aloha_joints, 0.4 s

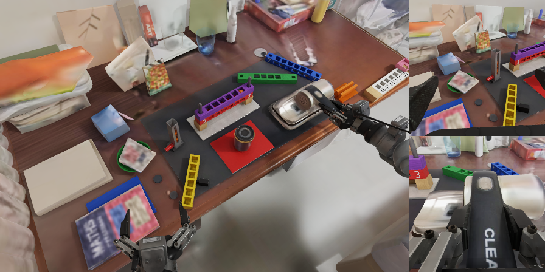R joints -140 -6 78 124 81 15 34, 554 -300 102, 96 9 -27, 9 -100 1, 35. L joints 124 -35 -108 -138 -87 32 3, 425 333 272, 92 -26 -28, -27 -96 -1, 100. Camera 231 308 814, 47 -22 -86, -44 -90 -1
[2.168, -0.608, -1.886, -2.411, -1.514, 0.562, 0.050, 1.00, -2.437, -0.097, 1.355, 2.165, 1.417, 0.253, 0.601, 0.34]

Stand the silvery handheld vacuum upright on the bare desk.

[2.168, -0.608, -1.886, -2.411, -1.514, 0.562, 0.050, 1.00, -2.451, -0.088, 1.349, 2.171, 1.333, 0.349, 0.623, 0.00]
